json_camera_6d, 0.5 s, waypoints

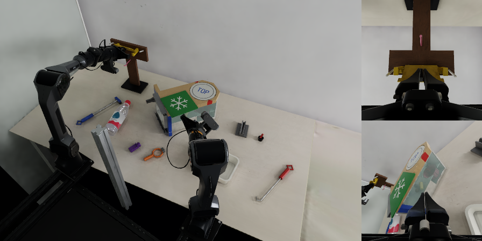R 60 9 1121, 0 -41 91, 64 70 32, 0. L -288 -347 1272, 39 -35 85, -90 -32 28, 7. Camera 993, 0 -66 -75
{"right": {"position": [0.060, 0.009, 1.121], "rotation": [0.765, -0.588, -0.262, 0.644, 0.696, 0.316], "gripper": 0.000}, "left": {"position": [-0.288, -0.347, 1.272], "rotation": [-0.175, 0.879, 0.445, -0.903, -0.323, 0.283], "gripper": 0.007}}

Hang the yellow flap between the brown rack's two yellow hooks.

{"right": {"position": [0.060, 0.009, 1.121], "rotation": [0.765, -0.588, -0.262, 0.644, 0.697, 0.317], "gripper": 0.000}, "left": {"position": [-0.287, -0.336, 1.283], "rotation": [-0.183, 0.879, 0.440, -0.899, -0.331, 0.288], "gripper": 0.000}}
